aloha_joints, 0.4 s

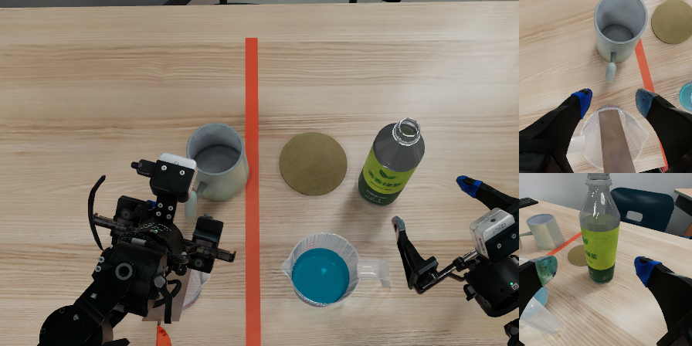R joints -9 38 -10 64 17 33 34, 309 -220 133, 84 52 -17, 52 -85 1, 92. L joints -8 -27 38 107 -21 25 61, 294 88 116, 55 -13 -82, -26 -96 -3, 53. Camera 55 -10 901, 35 0 -94, 0 -100 0
[-0.140, -0.476, 0.658, 1.863, -0.372, 0.440, 1.065, 0.58, -0.152, 0.664, -0.168, 1.121, 0.295, 0.570, 0.600, 1.00]

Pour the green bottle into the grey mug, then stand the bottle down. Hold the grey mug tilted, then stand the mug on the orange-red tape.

[-0.180, -0.418, 0.670, 1.696, -0.377, 0.383, 0.962, 0.60, -0.005, 0.598, -0.222, 1.035, 0.277, 0.560, 0.543, 1.00]
